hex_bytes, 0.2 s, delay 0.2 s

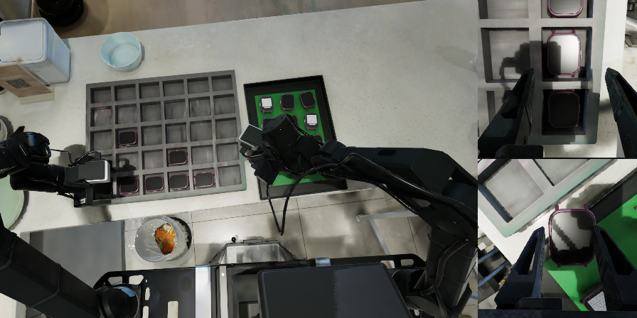R 53 707 186, -42 87 25, 51 0 86, 41. L -317 709 118, 50 86 6, 12 0 -99, 59. Camera 799, 0 97 25, 100 0 0

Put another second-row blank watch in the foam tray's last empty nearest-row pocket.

8977438AF92D7FD5E6B5080080080080080080066F
